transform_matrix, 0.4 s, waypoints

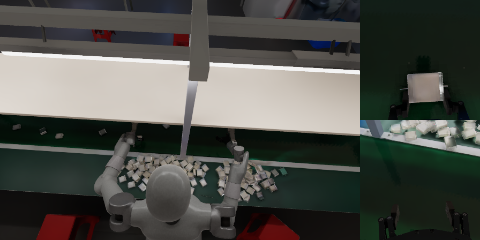R 573 -313 190, 79 23 -57, 29 -96 1, 71. L 578 342 22, 42 4 -91, 10 -99 0, 49. Camera -86 -28 1371, 55 3 -84, 7 -100 2
right matrix: 0.543 0.293 0.787 0.573 0.178 -0.956 0.232 -0.313 0.821 0.014 -0.571 0.190; gripper: 0.071
left matrix: 0.901 0.103 0.422 0.578 0.095 -0.995 0.040 0.342 0.424 0.004 -0.906 0.022; gripper: 0.049

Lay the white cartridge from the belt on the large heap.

left matrix: 0.905 0.081 0.417 0.534 0.075 -0.997 0.032 0.342 0.418 0.003 -0.908 0.079; gripper: 0.038
